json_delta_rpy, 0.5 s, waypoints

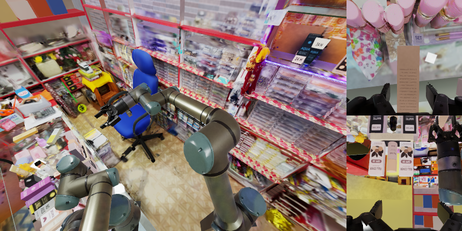R 358 429 374, -53 80 -28, -83 -56 0, 87. L 138 483 61, 0 0 -100, 79 62 0, 60. Camera -128 65 925, 68 -4 -73, -5 -100 1

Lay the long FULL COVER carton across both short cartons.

{"right": {"position": {"x": 0.1, "y": 0.0, "z": -0.3}, "rotation": {"roll": 0.1, "pitch": -0.1, "yaw": 0.0}, "grip": 1.00}, "left": {"position": {"x": -0.2, "y": 0.2, "z": -36.4}, "rotation": {"roll": 0.0, "pitch": 0.1, "yaw": -0.1}, "grip": 0.69}}
